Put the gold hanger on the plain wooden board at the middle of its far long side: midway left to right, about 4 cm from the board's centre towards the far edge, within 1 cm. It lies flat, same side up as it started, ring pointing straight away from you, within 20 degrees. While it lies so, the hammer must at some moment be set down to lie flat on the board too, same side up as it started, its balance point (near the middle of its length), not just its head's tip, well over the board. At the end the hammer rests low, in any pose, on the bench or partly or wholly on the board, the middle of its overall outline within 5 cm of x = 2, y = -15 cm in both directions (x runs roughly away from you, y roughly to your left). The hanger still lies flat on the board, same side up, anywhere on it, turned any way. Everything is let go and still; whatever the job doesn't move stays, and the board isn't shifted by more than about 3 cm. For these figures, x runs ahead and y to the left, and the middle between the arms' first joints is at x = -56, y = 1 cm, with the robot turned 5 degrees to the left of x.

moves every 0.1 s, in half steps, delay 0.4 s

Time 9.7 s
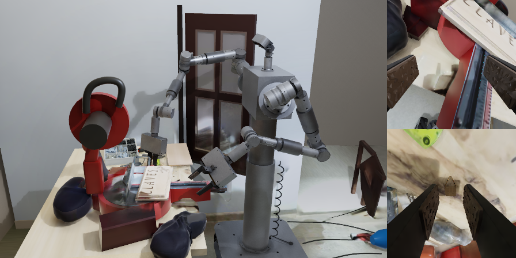C520 R445711667490599488579500438027e488592749 L501682568423563493460460583078e643661602

R499504498
R499504498
R499506498
R499504498
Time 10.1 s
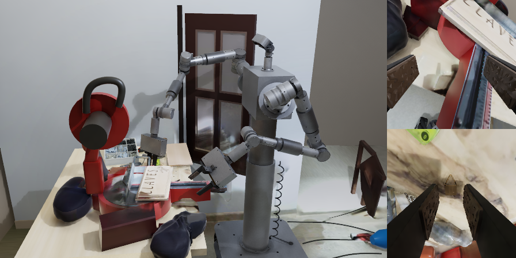C520 R445711666490599488579500438027e488593749 L501682568423563493460460583078e643661602

hold
hold
hold
hold
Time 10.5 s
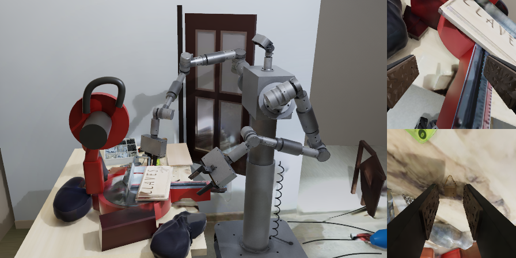C520 R445712666490599488579500438027e488594748 L501682568423563493460460583078e643661602

R500502500500496500500
R497506499
R497506499
R500506500
R500504500500498500495
R500502500500498500495
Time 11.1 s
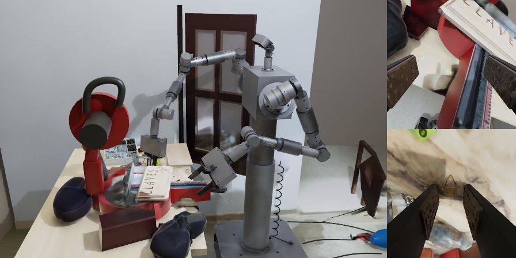C520 R444713666490599488580500439027e488594748 L501682568423563493460460583078e643661602

R502500499500500500490
R500500500500500500490
R498500501500498500491
R498500501500498500492
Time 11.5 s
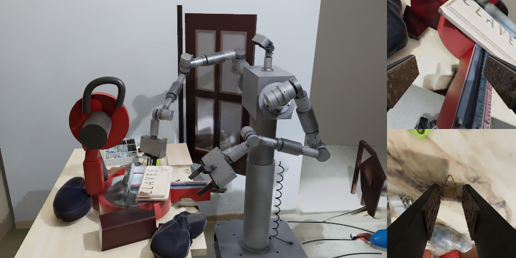C520 R445713666491599487580500440024e489595748 L501682568423563493460460583078e643661602

R498500501500500500493
R498500501500500500495
R498500501500500500495
R501496502500500500505
